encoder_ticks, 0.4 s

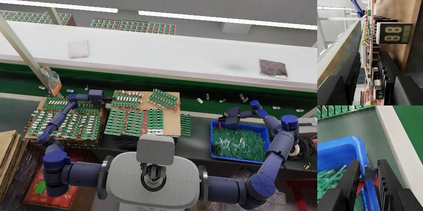R joints -13 53 -30 -45 -16 -58 81, 576 -456 111, 11 68 -72, 96 -25 -9, 15. L joints 42 55 -35 -43 28 -83 19, 559 348 281, 9 -100 -4, 0 4 -100, 16. Camera -119 -12 1367, 52 3 -85, 10 -99 3
1899,2646,1710,1536,1862,1386,2965,15,2526,2673,1652,1563,2372,1107,2270,16

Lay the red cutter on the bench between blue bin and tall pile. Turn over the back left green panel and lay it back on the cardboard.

1898,2645,1710,1535,1864,1388,2967,0,2532,2671,1648,1551,2372,1119,2267,0
